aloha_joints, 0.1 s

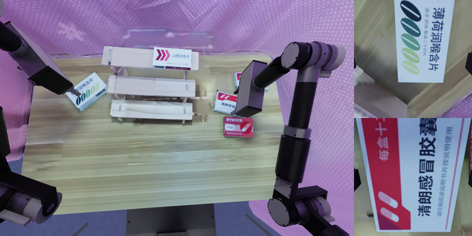R joints 123 -101 -83 -80 -14 112 101, 487 -259 42, -1 -1 -100, -96 27 0, 81. L joints -118 -102 107 -95 3 125 -149, 529 310 139, -1 1 -100, 75 66 0, 81. Camera 309 -3 595, 21 -5 -98, -4 -100 5
[-2.060, -1.773, 1.861, -1.649, 0.053, 2.188, -2.608, 0.99, 2.147, -1.759, -1.450, -1.399, -0.251, 1.960, 1.756, 0.99]

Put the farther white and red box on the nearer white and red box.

[-2.060, -1.773, 1.861, -1.649, 0.053, 2.188, -2.608, 1.00, 2.158, -1.758, -1.453, -1.406, -0.251, 1.985, 1.755, 0.99]
